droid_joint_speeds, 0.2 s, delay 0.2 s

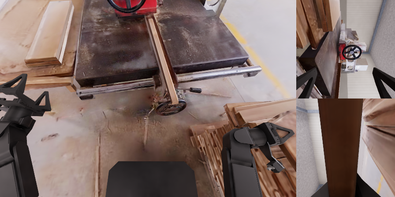R joints 15 -1 -13 -99 -88 8 -72, 339 -436 43, 10 -99 8, 1 -8 -100, 20. L joints -13 -12 33 106 107 11 -30, 480 413 110, 100 -3 1, -1 0 100, 99. Torso joints 52. Base. Camera 218 25 481, 50 0 -87, 0 -100 0

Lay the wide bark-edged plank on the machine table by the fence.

[-0.02, 0.00, 0.00, 0.00, 0.00, 0.00, 0.00, 1.00, 0.00, 0.00, 0.00, 0.00, 0.00, 0.00, 0.00, 0.00, 0.000, 0.000, 0.000, 0.00]
